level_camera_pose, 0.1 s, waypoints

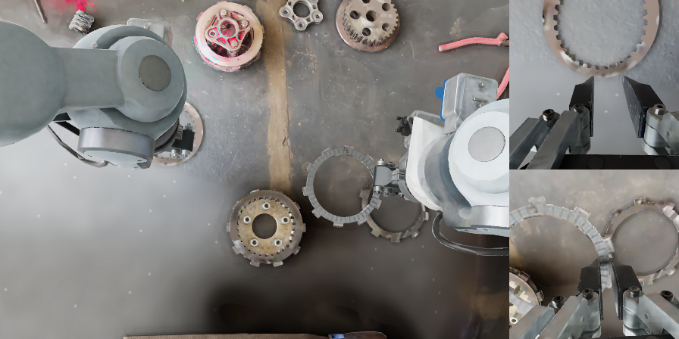R 240 618 57, 1 100 0, 99 -1 -16, 9. L -68 650 111, 1 100 -1, 100 -1 -9, 25. Camera 699, 10 99 13, 100 -10 0
R560654264501600500599499484009 L483663278501600499600499491025

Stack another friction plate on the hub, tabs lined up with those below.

R550657258500600500599500487000 L478664283500600500599500487025
